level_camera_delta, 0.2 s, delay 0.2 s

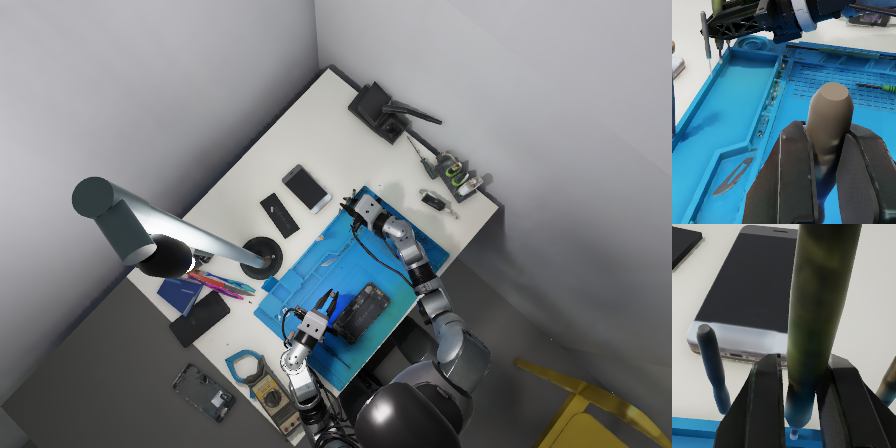R 27 1020 248, -77 35 53, 57 2 82, 11. L -4 948 13, 50 22 84, 86 -2 -51, 10. Camera 1079, 0 98 19, 100 0 0

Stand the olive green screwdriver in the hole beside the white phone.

R499494501498501498489 L500500500500500500490
